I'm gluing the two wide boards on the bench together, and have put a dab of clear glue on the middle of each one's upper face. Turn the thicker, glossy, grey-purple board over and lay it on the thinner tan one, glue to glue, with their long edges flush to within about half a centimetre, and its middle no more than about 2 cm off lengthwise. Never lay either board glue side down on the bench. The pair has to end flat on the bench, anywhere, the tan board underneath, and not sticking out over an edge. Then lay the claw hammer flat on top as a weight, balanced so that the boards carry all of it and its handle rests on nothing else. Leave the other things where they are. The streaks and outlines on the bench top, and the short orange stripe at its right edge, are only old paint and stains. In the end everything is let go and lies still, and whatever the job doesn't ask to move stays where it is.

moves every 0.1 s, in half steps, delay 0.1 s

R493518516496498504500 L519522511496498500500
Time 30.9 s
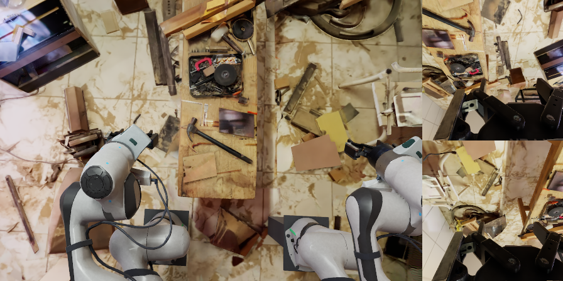C581 R618731283504588548400503503088e597691135 L439731294502588547400499505088e447689144

R486536533491498509500 L537542520490496499500
R481552549487496515500 L554562530486494499500
R479548549489496515500 L552556533488496499500
R476550556487496519500 L557558538488496497500
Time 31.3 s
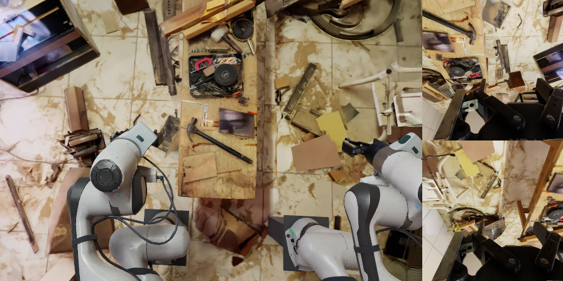C581 R617736286502589545400501503088e598687138 L442737295500590543400498503088e448687147

R474548558487494519500 L561558538488496495500
R472546564487494521500 L569562539488496495500
R476534556489494519500 L560550534490496495500
R478536558489494519500 L562552534488496495500
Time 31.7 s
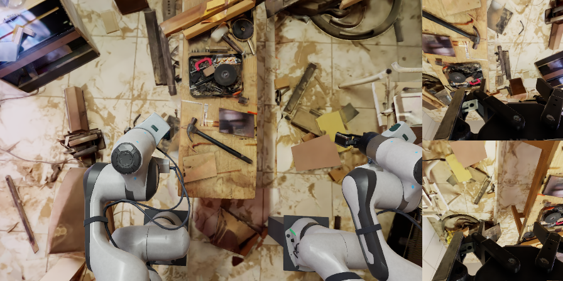C581 R613746293494592538400493501088e603678149 L450747300498593537400498501088e448679156

R478538560487494519500 L563554536488496495500
R476544566487494519500 L569556539486496495500
R480534557489494517500 L561544538490496495500
R480538561489494517500 L563548540488496495500
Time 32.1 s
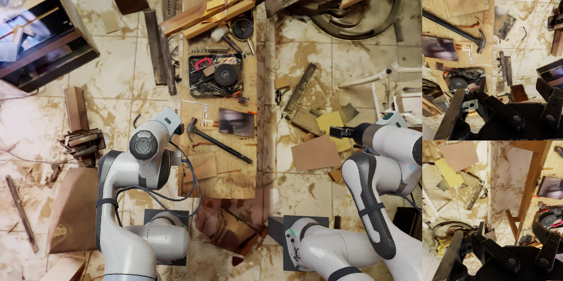C581 R611753299487594532401486500088e607671161 L458756303498595531400498499088e449673166

R478540564489494517500 L565550542488496495500
R476546568487494519500 L571556543485494493500
R480538559489494517500 L563546538488496495500
R480540561489494515500 L565550540488496495500
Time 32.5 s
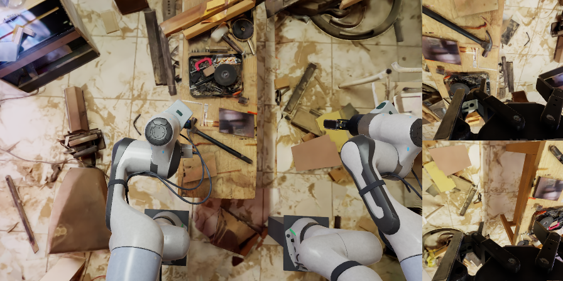C581 R608759305480594527402480499088e609667173 L464764307498597526400498497088e450668177

R480542565489494517500 L567554542486494495500
R476546568489494519500 L571560543485494493500
R482538559491496515500 L561548540488494495500
R484542561489496515500 L561552542488494495500
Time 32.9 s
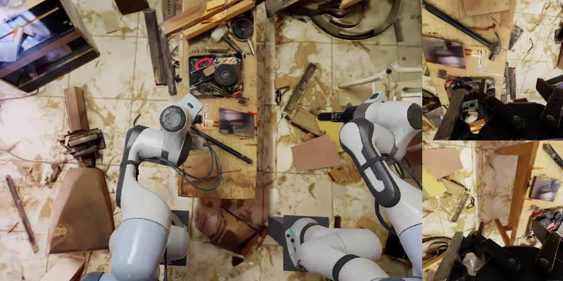C581 R605766312472594521404472498088e609664187 L472772311498598519400499494088e452664190

R480544563487496515500 L563554542486494495500
R476548568487494517500 L567560546486494497500
R482538557489494515500 L555550540488496497500
R482542561489494515500 L555554542488496499500
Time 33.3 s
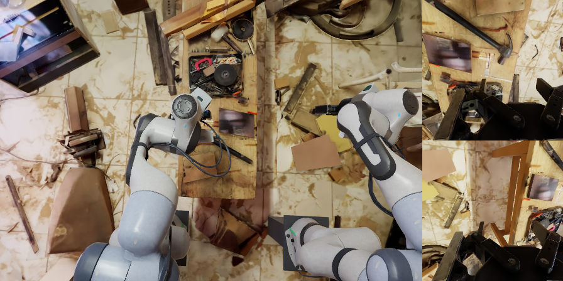C581 R602775319466593514406465498088e607664203 L481782315500599511400501492088e453663206

R480544561487494517500 L553556545488494499500
R476548566487494519500 L557562548488494501500
R482540557489494515500 L549552543490496501500
R482544561489494515500 L549560541492496501500
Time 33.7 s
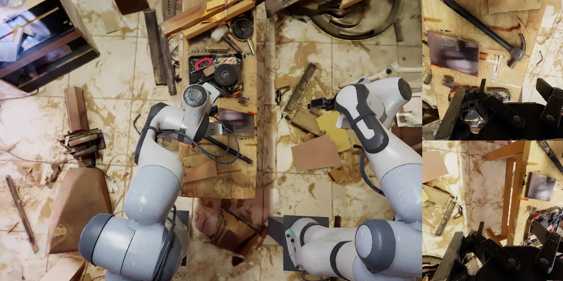C581 R600781325460591508409459498088e604665216 L487789319500600505401501489088e454664218

R480544563489494517500 L549566537494498500500
R478546566487494519500 L550572535494498500500
R486540559489496515500 L544560529
R493526547495496510500 L538558526
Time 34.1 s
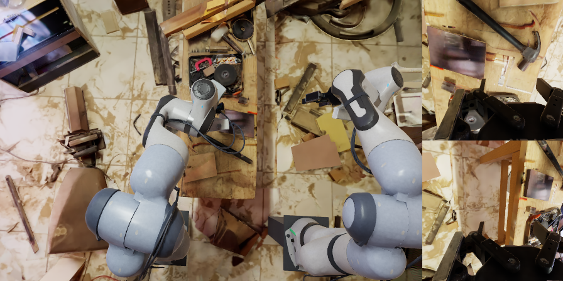C581 R597788331454589501411454499088e600670229 L494799322501600501401501488088e455668231

R496510532499498508500 L530550524
R495494520501500508500 L525544520
R493486515503500508500 L521536517
R495482510503500508500 L517530517
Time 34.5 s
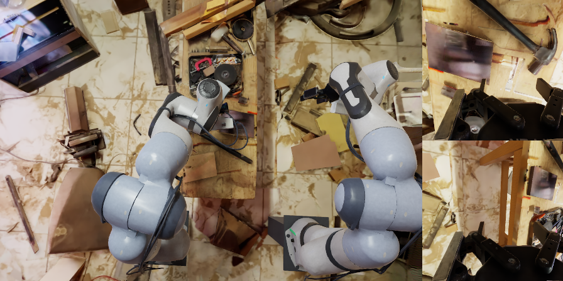C581 R597792335453588498412453499088e598674237 L498808324501600499401501487088e456672240

R493484509503500508500 L513522515
R494488506503500508500 L509518515
R496494504 L509516515
L509516515
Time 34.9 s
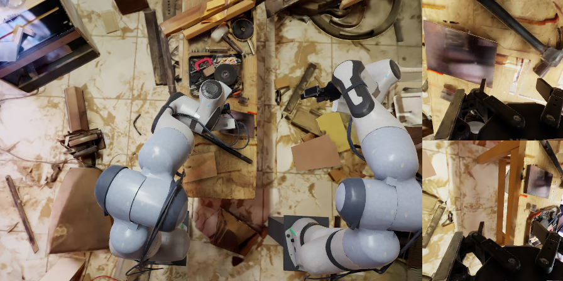C581 R596790336450587499413450499088e599674237 L500812325502600499401501487088e457673243

L509518515
L509514513
L505510514
L503504512
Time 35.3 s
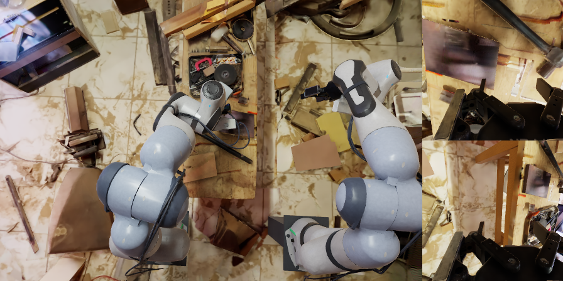C581 R596790336450586499414450499088e599674237 L501814325502600499401501487088e457674245

L503500512
L503498512
L503498512
L503498510
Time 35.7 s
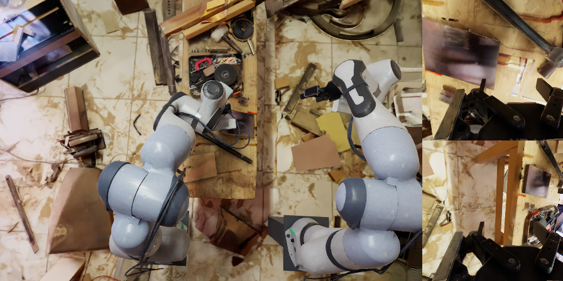C581 R596790336450586499414450499088e599674237 L501814326501600500401501487088e458675246

L502500506
hold
hold
hold
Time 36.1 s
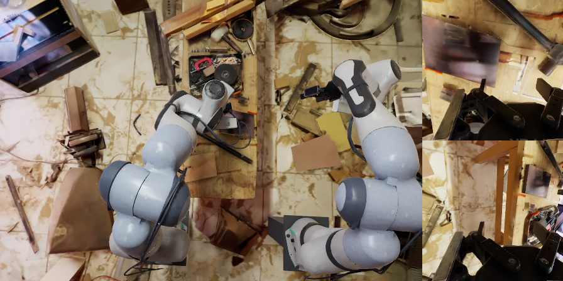C581 R596790336450586499414450499088e599674237 L501814327500600500401500488088e458675246

hold
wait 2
R491518493499500516472 L498502498498482500472
R479534487498498532472 L498506498498466500472
R474552478495496546473 L500510496498454500473
